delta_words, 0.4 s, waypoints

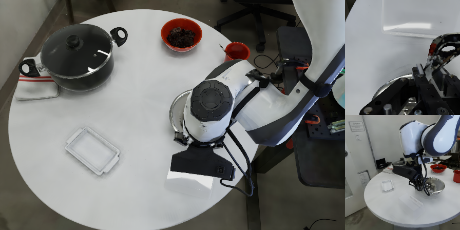R 75 703 264, 2 99 12, -99 0 16, 20. Camera 814, 1 89 46, 100 -1 0

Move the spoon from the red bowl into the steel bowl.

R right 2 tipaway 0 close 20
